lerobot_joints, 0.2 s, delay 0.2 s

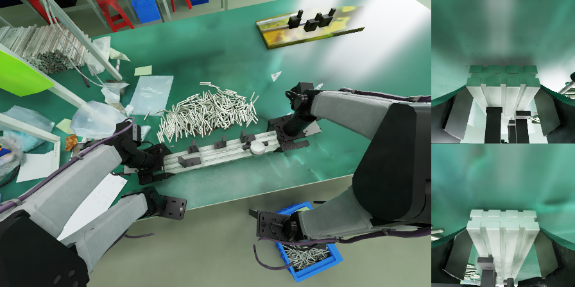R joints 4 106 64 -46 0 73, 310 -175 22, 3 0 -100, -93 -36 -3, 82. L joints 21 65 26 -49 7 -90, 152 230 24, 6 -10 -99, 93 36 2, 82. Camera 52 -12 565, 37 12 -92, 15 -99 -7
{"right_j1.pos": 3.8, "right_j2.pos": 106.3, "right_j3.pos": 64.0, "right_j4.pos": -45.9, "right_j5.pos": 0.0, "right_j6.pos": 72.6, "right_grip.pos": 94, "left_j1.pos": 21.3, "left_j2.pos": 65.3, "left_j3.pos": 25.7, "left_j4.pos": -49.3, "left_j5.pos": 6.7, "left_j6.pos": -90.1, "left_grip.pos": 94}

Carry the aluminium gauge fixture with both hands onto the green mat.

{"right_j1.pos": 4.1, "right_j2.pos": 107.2, "right_j3.pos": 65.0, "right_j4.pos": -47.9, "right_j5.pos": 0.1, "right_j6.pos": 73.4, "right_grip.pos": 100, "left_j1.pos": 19.8, "left_j2.pos": 66.7, "left_j3.pos": 26.7, "left_j4.pos": -50.5, "left_j5.pos": 4.3, "left_j6.pos": -91.0, "left_grip.pos": 100}
